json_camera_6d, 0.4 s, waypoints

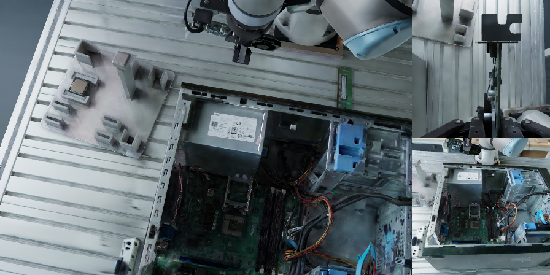R 66 -174 843, -1 10 99, 18 -98 10, 18. Camera 896, 0 -37 -93
{"arm": {"position": [0.066, -0.174, 0.843], "rotation": [-0.983, -0.182, 0.006, 0.181, -0.978, 0.102], "gripper": 0.018}}

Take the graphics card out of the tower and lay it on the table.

{"arm": {"position": [0.081, -0.140, 0.957], "rotation": [-0.984, -0.175, -0.020, 0.174, -0.984, 0.042], "gripper": 0.008}}
